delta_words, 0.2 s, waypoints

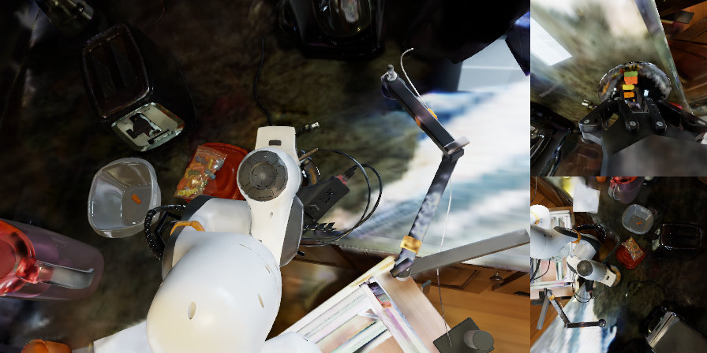R -227 926 296, -13 95 27, -76 8 -64, 34. Camera 961, -27 91 30, 96 28 0

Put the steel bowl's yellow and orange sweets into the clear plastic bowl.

R right 3 down 10 away 2 tipright 1 close 1
